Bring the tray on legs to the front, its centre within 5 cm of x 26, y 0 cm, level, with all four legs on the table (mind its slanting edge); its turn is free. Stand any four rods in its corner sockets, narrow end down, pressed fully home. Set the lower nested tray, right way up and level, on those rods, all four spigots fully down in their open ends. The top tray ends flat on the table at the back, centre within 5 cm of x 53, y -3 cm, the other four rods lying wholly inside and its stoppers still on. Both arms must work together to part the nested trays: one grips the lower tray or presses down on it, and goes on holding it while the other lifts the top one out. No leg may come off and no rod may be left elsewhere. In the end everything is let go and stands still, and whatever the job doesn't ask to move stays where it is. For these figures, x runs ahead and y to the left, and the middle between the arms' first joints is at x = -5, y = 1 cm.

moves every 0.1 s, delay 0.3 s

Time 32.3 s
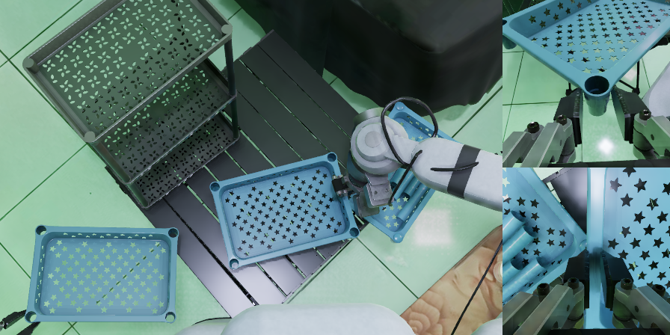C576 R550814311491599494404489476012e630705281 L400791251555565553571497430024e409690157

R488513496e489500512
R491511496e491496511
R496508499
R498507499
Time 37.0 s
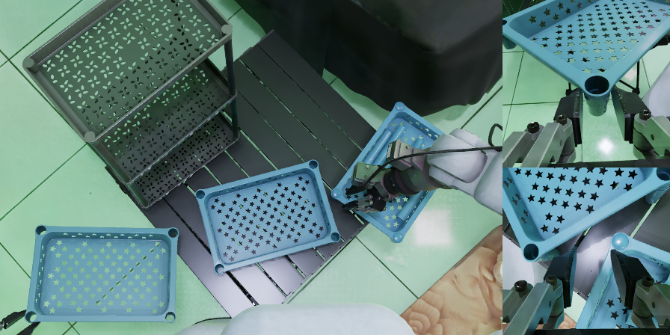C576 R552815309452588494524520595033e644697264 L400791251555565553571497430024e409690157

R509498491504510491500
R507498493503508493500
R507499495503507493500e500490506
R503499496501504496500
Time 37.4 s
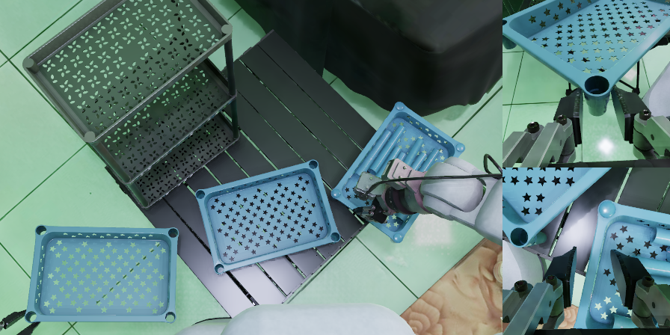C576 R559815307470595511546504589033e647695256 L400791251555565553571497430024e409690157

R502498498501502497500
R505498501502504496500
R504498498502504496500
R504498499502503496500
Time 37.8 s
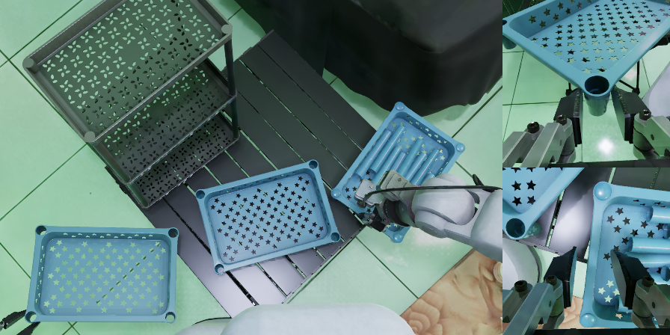C576 R562815305479596516553498585033e648694256 L400791251555565553571497430024e409690157

R504499498502503496500
R503498499502503497500
hold
R499499501e499496504
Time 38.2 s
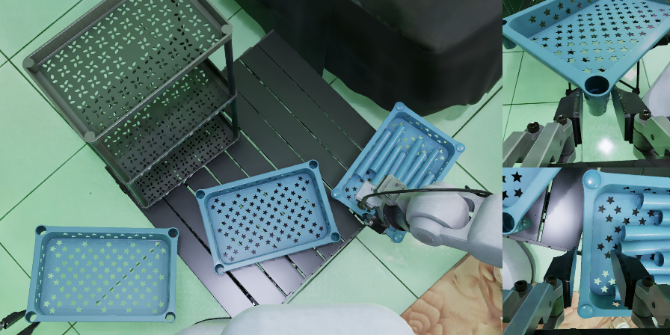C576 R565815305487597520558491581033e647691259 L400791251555565553571497430024e409690157

R499499502e499496504
R500498503
R500499502
R500499502
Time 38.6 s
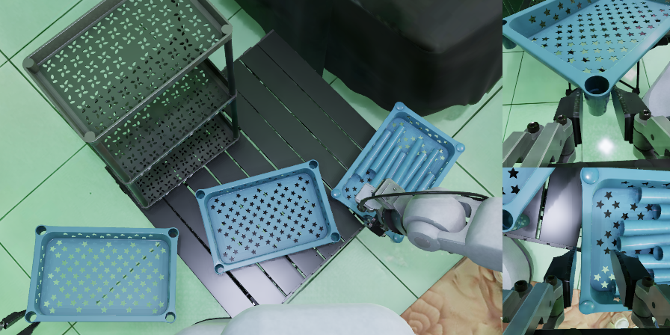C576 R565815304489597521560489580033e646691260 L400791251555565553571497430024e409690157

R500499502
R500499502
R499499502
R499499502
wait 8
R501508500
R501516500
R502524496499501500500
R502527495e491504518
R503528495e490504521
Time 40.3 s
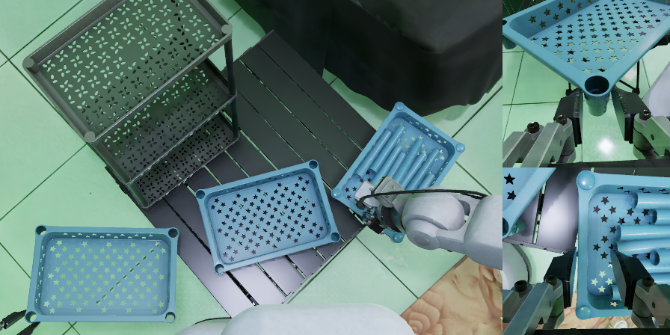C576 R565815305489597523560488579033e646691261 L400791251555565553571497430024e409690157

R505527497499501499500
R504524498
R502522495
R502513495499500499466e494502509
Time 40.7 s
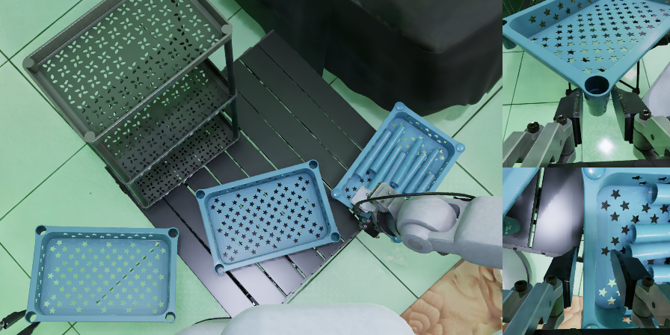C576 R565826305488597523561489579033e642693268 L400791251555565553571497430024e409690157

R502506496499500499466e497499506
R501501498500499500478
R501500499500500500488
R502500499499500500488
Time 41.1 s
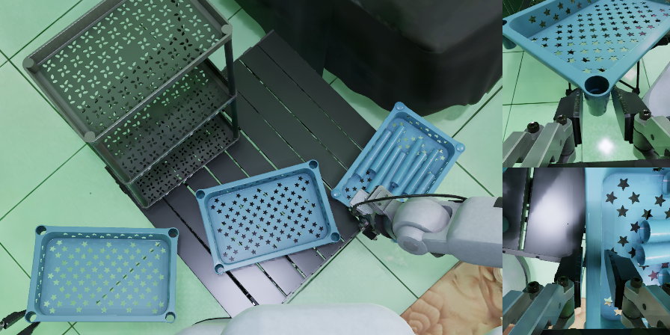C576 R565832304489597522562489578022e640696271 L400791251555565553571497430024e409690157

R501500499499500500488
R501494499
R501488499
R500473500
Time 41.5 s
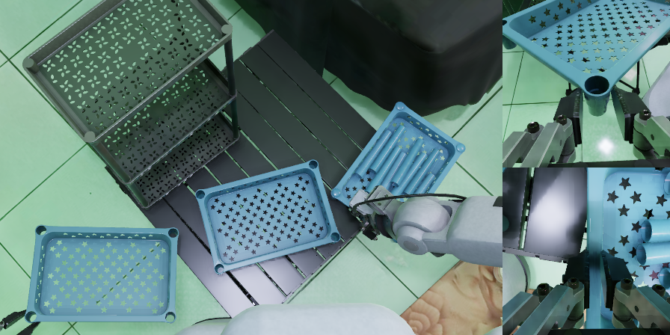C576 R565832304489597522561490578012e640695272 L400791251555565553571497430024e409690157

R498461500e509475490
R496454501e510472487
R497452501
R498471500
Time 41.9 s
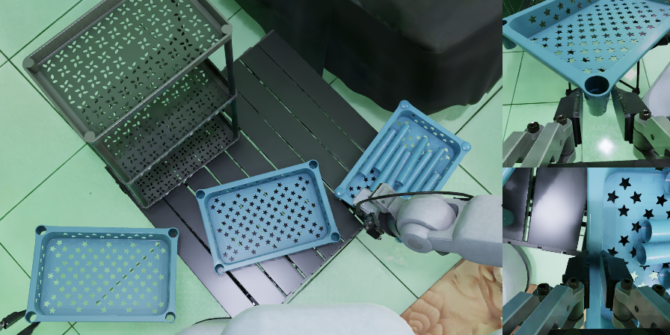C576 R567828304490597521561490578012e641693270 L400791251555565553571497430024e409690157

R496489501
R499499498
hold
hold
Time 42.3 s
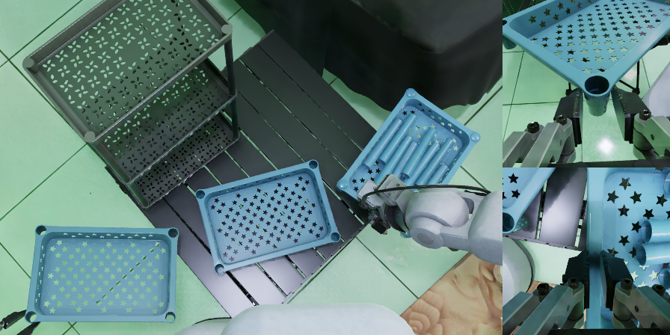C576 R566812304489597521561490578012e645684264 L400791251555565553571497430024e409690157

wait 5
R500499506500498500490
R500499511500495500490
R499498522501491499490
R496498526501487499490e486481528
R491498528501485500490e480477536
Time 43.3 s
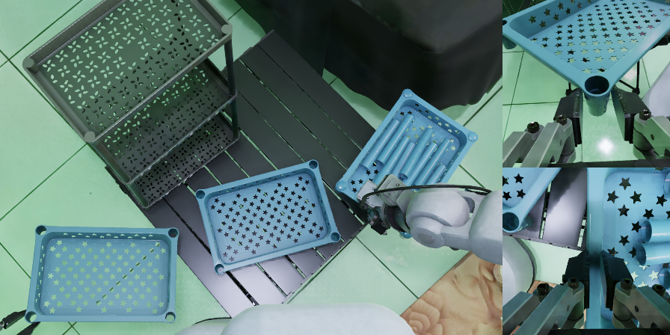C576 R565811305488597520559491580012e645683265 L400791251555565553571497430024e409690157

R491499527501483499490
R488500526501482499490
R485500526501482499490
R485500526501482499490e470482535
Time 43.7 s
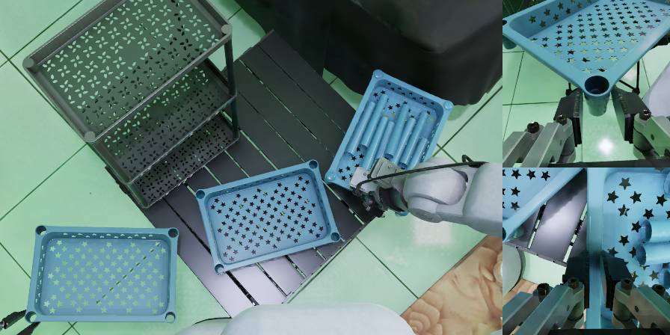C576 R561810313483597518542491590012e639677275 L400791251555565553571497430024e409690157

R486500526501482499490e468481533
R489500528501481499490
R488501528501481499490
R488500529501482499490
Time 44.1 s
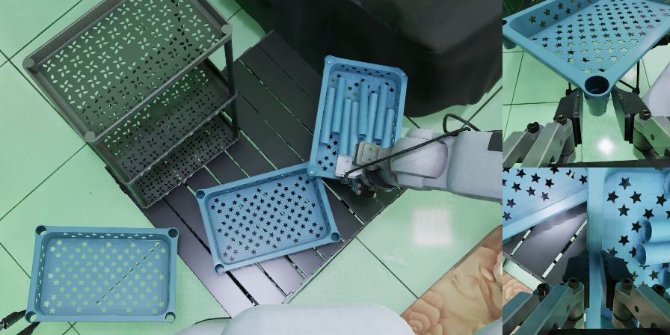C576 R553810321479597512515491598012e628672288 L400791251555565553571497430024e409690157

R487500529501482500490
R488500530502482500490
R489500529501482499490
R488501527500482499490
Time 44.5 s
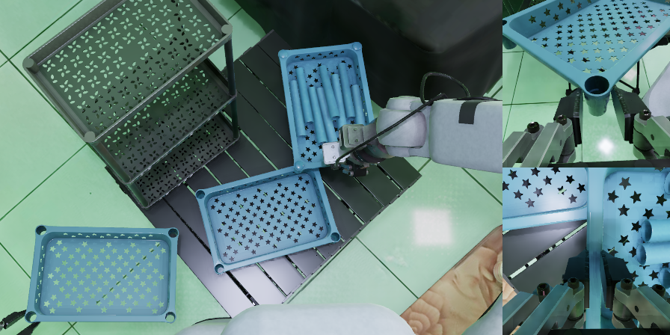C576 R546811330476597506486491599012e616668297 L400791251555565553571497430024e409690157

R487502529501482500490e478511514
R489503528501484500490e482514511
R490505525501486500490
R494509521501488500490
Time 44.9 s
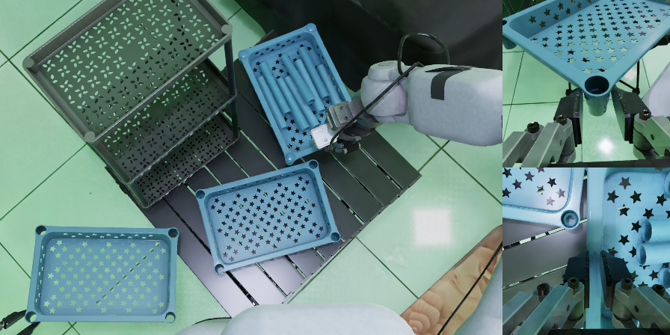C576 R541810338476597500462490592012e606668303 L400791251555565553571497430024e409690157

R498512518500491500490
R505517513500495500490
R508520511500497500490
R512524507
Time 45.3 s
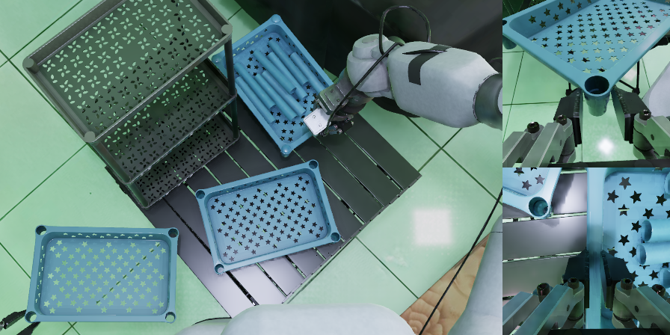C576 R537813348476597495441490580012e598673308 L400791251555565553571497430024e409690157

R512525506e502524499
R508517503e504517498
R505513502
R505512504
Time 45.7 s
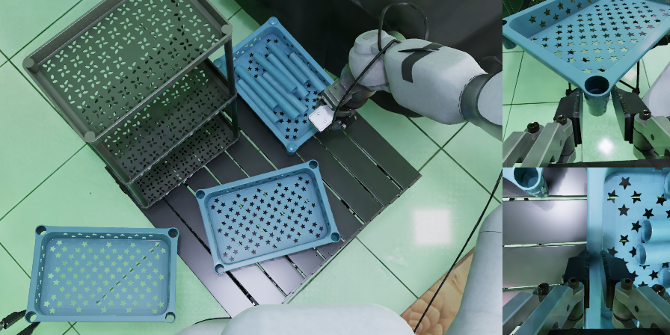C576 R540820351477597494437490577012e595680309 L400791251555565553571497430024e409690157

R506514504
R504511502
R502510502
R500509502
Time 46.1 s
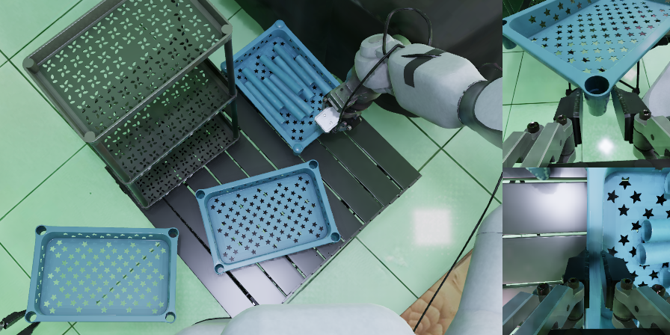C576 R543825352477597494437490577012e595685309 L400791251555565553571497430024e409690157

R500508501e502510498
R500507501e503509498
R499506501
R500506501
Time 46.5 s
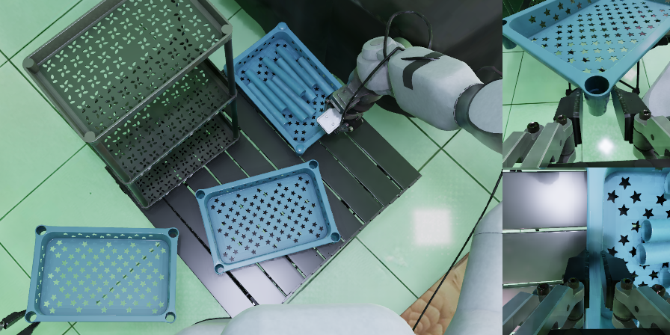C576 R545830353477597494437490577012e595689308 L400791251555565553571497430024e409690157

R500506501
R498504500
R498502500
R498502499
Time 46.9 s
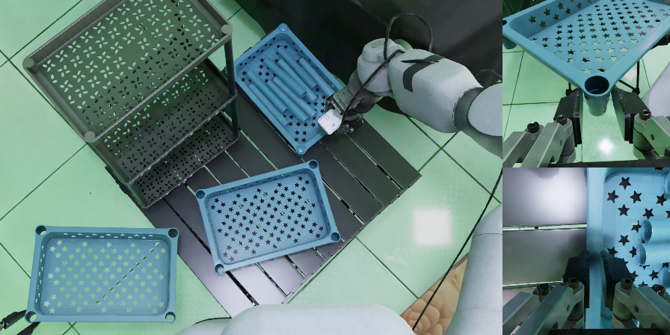C576 R546832353477597494437490577012e595691308 L400791251555565553571497430024e409690157

R498502499
R498502499
R498502499
R498502499
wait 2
R499501499500500500526
R499501499500500500526
R500500499500500500521
R500500500500500500507
hold
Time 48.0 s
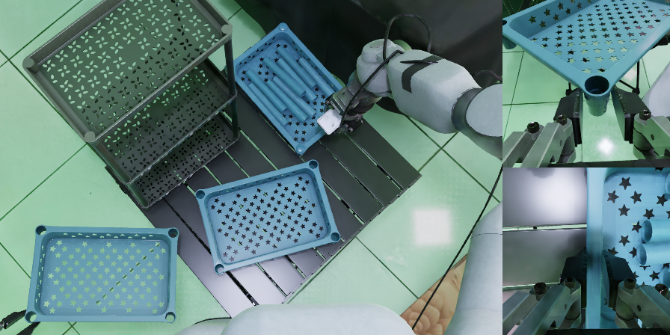C576 R545833354477597494438490577023e595692308 L400791251555565553571497430024e409690157

hold
hold
hold
R500487501
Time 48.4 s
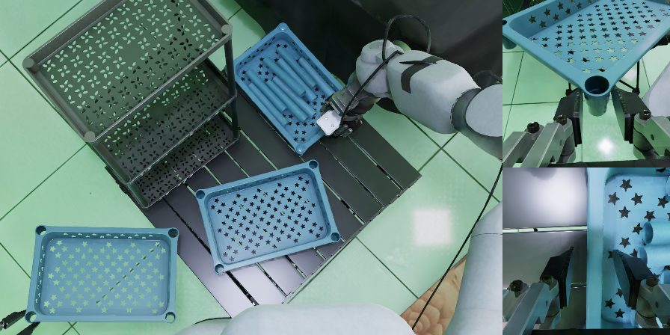C576 R545833353477597494438490577037e594692308 L400791251555565553571497430024e409690157

R500475502501500501500
R496472511503508503500
R491477517504517504500
R487482518504518505500
R485484519505517507500e519502491
R486487521505517508500e519507490
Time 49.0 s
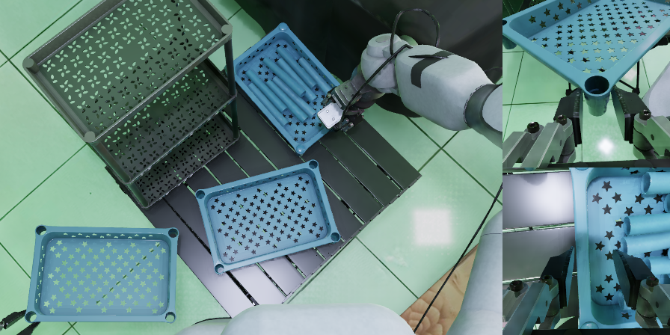C576 R544825356474597499445486582037e599687307 L400791251555565553571497430024e409690157

R486491518504518508500
R485494518503518509500
R485496519503517510500
R487500520503517509500
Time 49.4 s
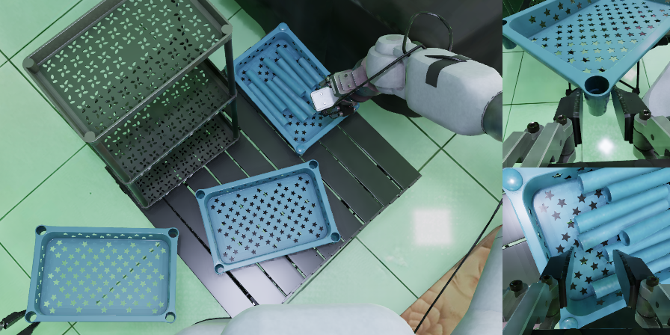C576 R539819364467594511467477592037e605687304 L400791251555565553571497430024e409690157

R487501520503517510500
R487503521502516511500e504526492
R489506522502516511500
R489505521502515511500
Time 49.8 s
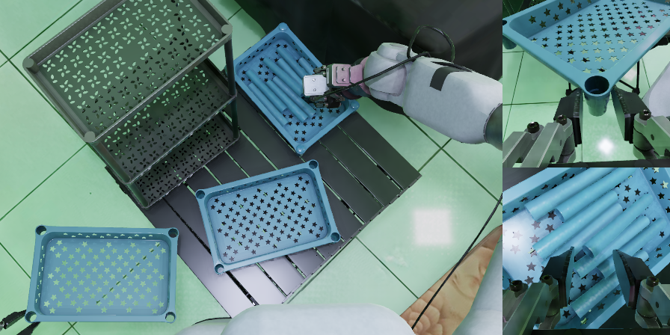C576 R531817374458587527499470595037e608693302 L400791251555565553571497430024e409690157

R491505517501512509500
R492503514501510507500
R496501508501506504500
R497502506501504503500
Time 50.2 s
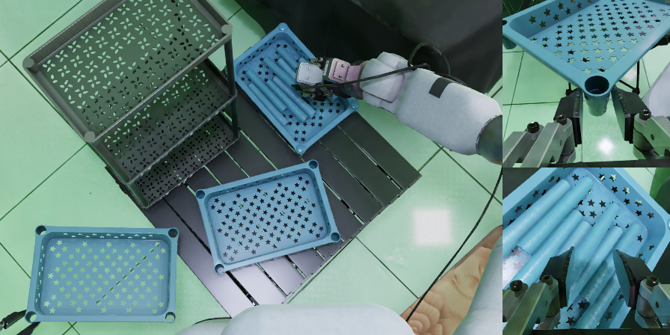C576 R526819382452579539524470592037e609702299 L400791251555565553571497430024e409690157

R496501508501505504500
R496502507500504504500
R497501506500503504500
R498501506500504503500
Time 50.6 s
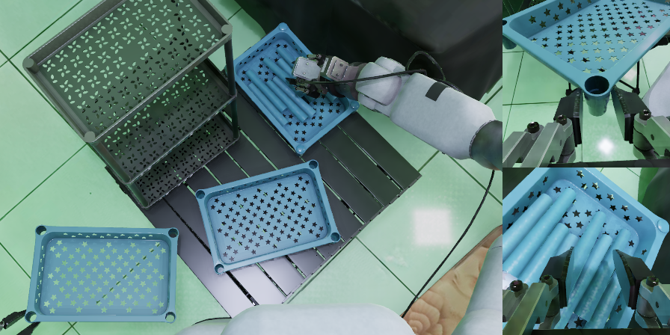C576 R524820386451576544534470589037e608706299 L400791251555565553571497430024e409690157

R498501505500504503500
R496501504501503503500
R498501505501503502500
R499501502489518513500
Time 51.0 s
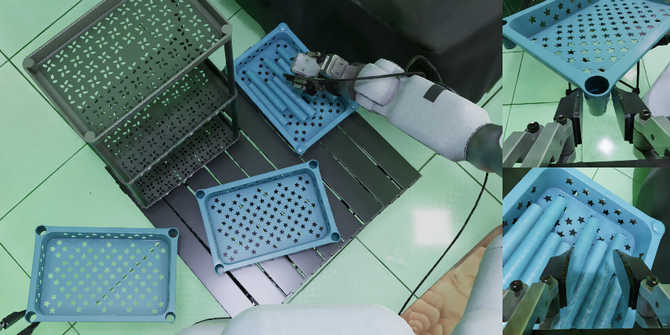C576 R522820388450573546540472587037e607709298 L400791251555565553571497430024e409690157

R500500501478533523500
R502501500486521514500e506521485
R499499499497505504500e503512491
R498498500
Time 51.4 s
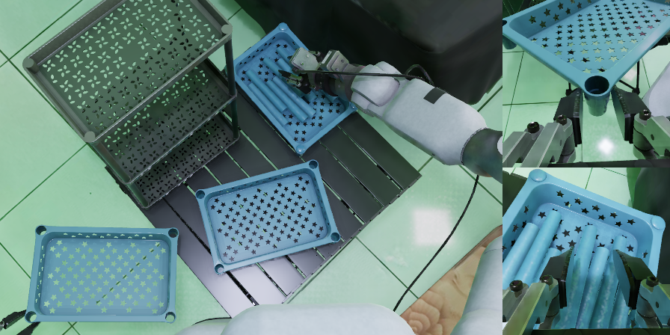C576 R521820390449571549561489579037e607713296 L400791251555565553571497430024e409690157

hold
hold
hold
R497506502498502499489
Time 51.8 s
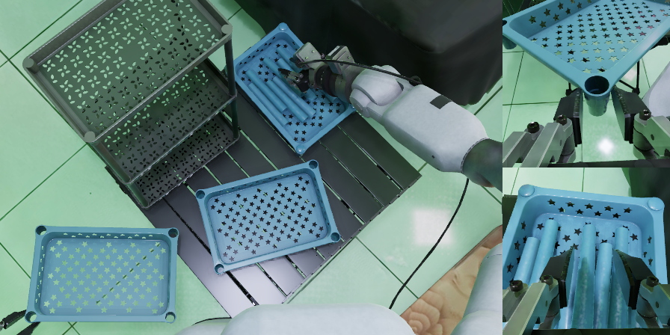C576 R521821390450571549570500572037e608718293 L400791251555565553571497430024e409690157

R493513504496504497489
R487518506496505496492
R488520507496505496500
R494521504498504497500
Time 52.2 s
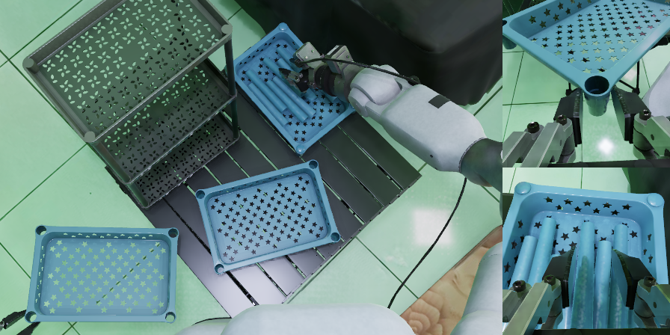C576 R521822390452573549571501570032e606719294 L400791251555565553571497430024e409690157

R500521503
R503517501
R502511500
R501506500
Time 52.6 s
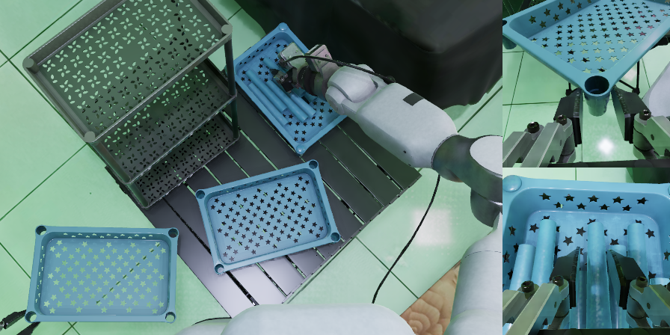C576 R516829392457577548575500566027e598722296 L400791251555565553571497430024e409690157

R500507499
R500505499499499500473
R500503499499499500473
R501501501500500500482e500504497
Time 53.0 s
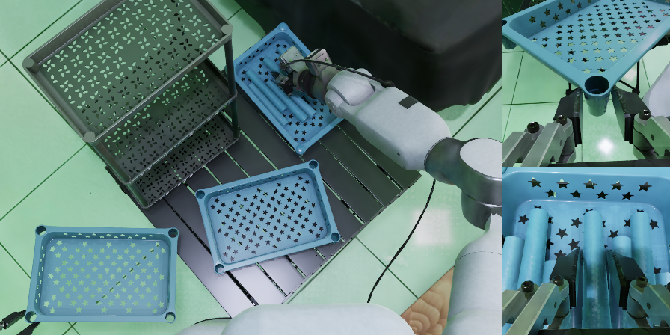C576 R517834392458577549576500565027e595724296 L400791251555565553571497430024e409690157

R501501500500500499482e500504497
R500501499500500500482
R500493499
R500485499
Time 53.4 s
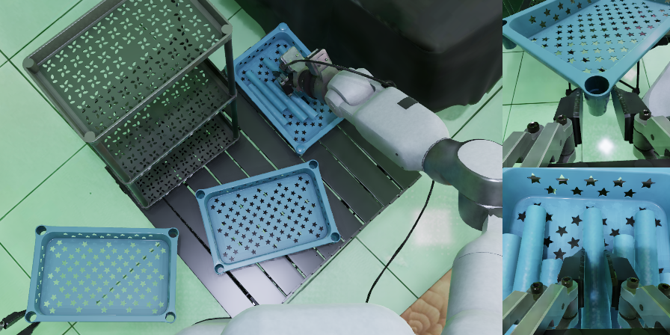C576 R516835392458577548575500566018e594725295 L400791251555565553571497430024e409690157

R501472500
R501463499
R504457494
R505454489
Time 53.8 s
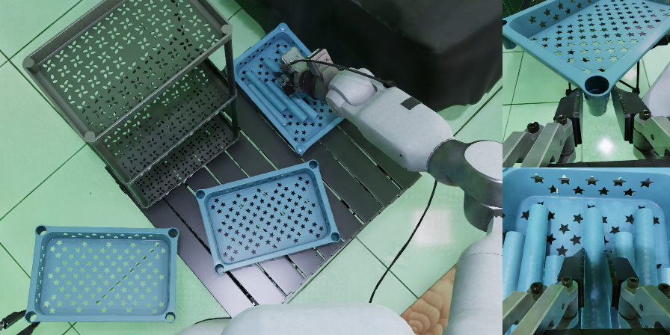C576 R517832391458577548575500566018e598724295 L400791251555565553571497430024e409690157

R502470493
R496487499e505500496
R496498499e500504498
R498500499
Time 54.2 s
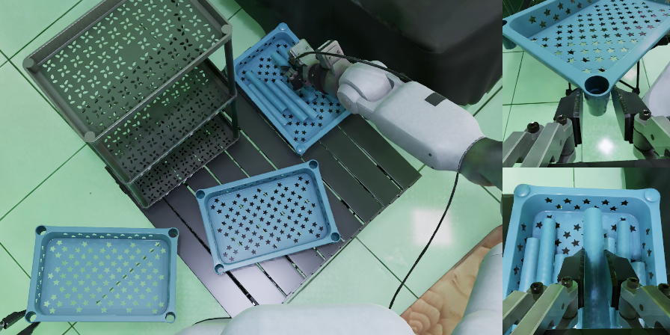C576 R521817389458577548576500565018e608718293 L400791251555565553571497430024e409690157

hold
hold
hold
hold
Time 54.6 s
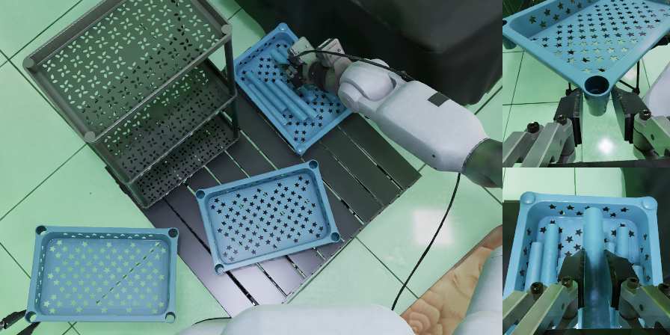C576 R520816389458577548575500566018e610717292 L400791251555565553571497430024e409690157

hold
R499490489502493497490
R500480479504485494490
R501472472505482494490
R501470467506482495490
R500480465506481495490
R499487468506481495490
R500494470507482494490
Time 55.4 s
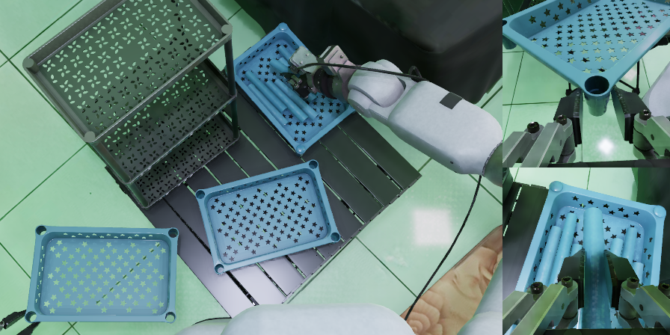C576 R521808379454577544560491579018e617710291 L400791251555565553571497430024e409690157

R501497472508483494490
R500499471507483495490
R500498472507483495490e511495490
R500498474508483495490e510496491
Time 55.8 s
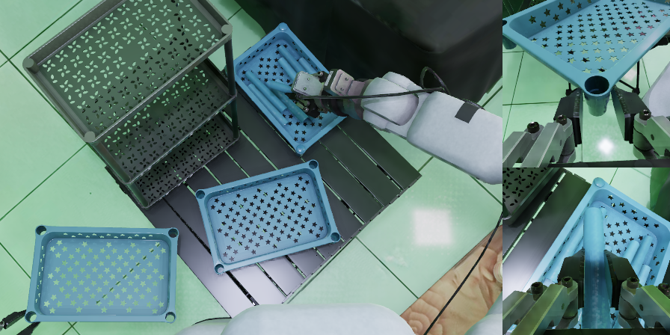C576 R521804368449577539539480590018e623703288 L400791251555565553571497430024e409690157

R496499473508483496490
R495500472507483495490
R494498474508483495490
R492498475509483496490
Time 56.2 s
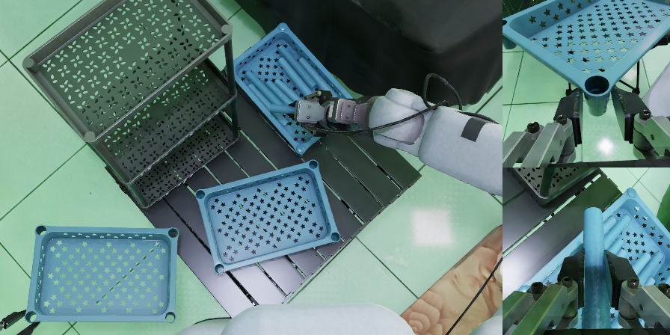C576 R522804357446576535513467593018e628701285 L400791251555565553571497430024e409690157

R492499475508483496490
R490499476509483496490e503500496
R488498476509483496490e503502496
R486499473508483497490
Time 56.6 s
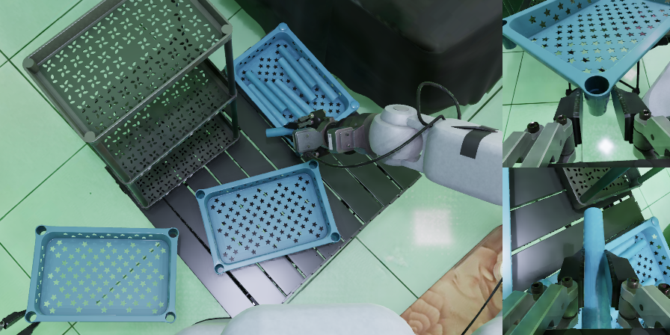C576 R519804344442576529484454587018e630698284 L400791251555565553571497430024e409690157

R486499474509483498490
R487499476509483498490
R486499476509483497490
R485498476510484498490
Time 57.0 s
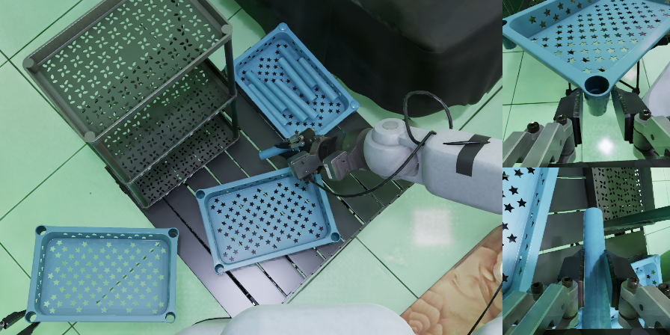C576 R515804334439575524460444573018e630697284 L400791251555565553571497430024e409690157

R484498475510483498490
R486499475510483498490
R485497476510483499490e499504500
R486498475510483499490e499505500
